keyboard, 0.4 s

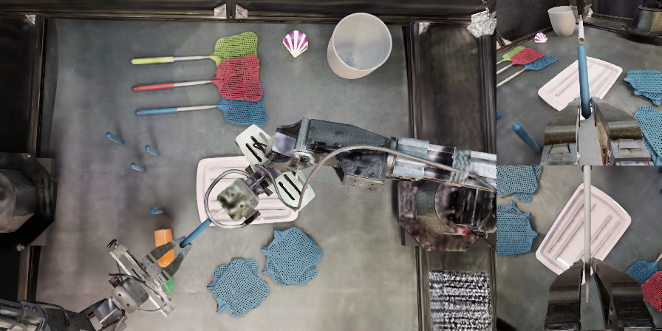R 45 688 39, -22 96 -18, -64 0 77, 7. L -94 738 -79, 74 26 62, 64 0 -77, 11. Camera 854, 4 99 10, 100 -4 0

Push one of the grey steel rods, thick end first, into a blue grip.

R> x7 L> r4 w1 x11
